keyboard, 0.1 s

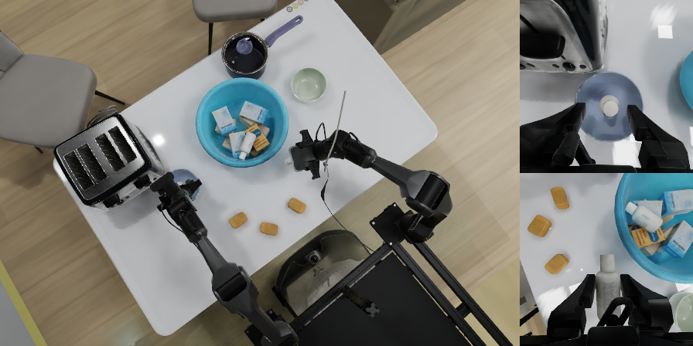R 121 1117 233, -41 91 -2, -25 -9 96, 36. L -278 1170 139, -26 89 37, 83 1 56, 61. Camera 1258, 0 99 16, 100 0 0

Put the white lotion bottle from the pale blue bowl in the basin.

R> a9 r7 w7 e2 j1 x7 L> f3 x6
